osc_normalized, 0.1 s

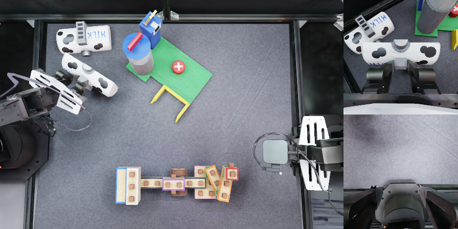R -9 -308 194, 1 0 -100, 100 0 1, 53. L 189 249 113, 48 -29 -83, -53 -85 -1, 26. Camera 2 -9 844, 12 0 -99, 0 -100 0

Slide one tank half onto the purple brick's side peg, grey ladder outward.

[0.000, 0.000, 0.000, 0.000, 0.000, 0.000, -0.99, -0.020, -0.004, 0.117, -0.028, 0.050, 0.085, 1.00]
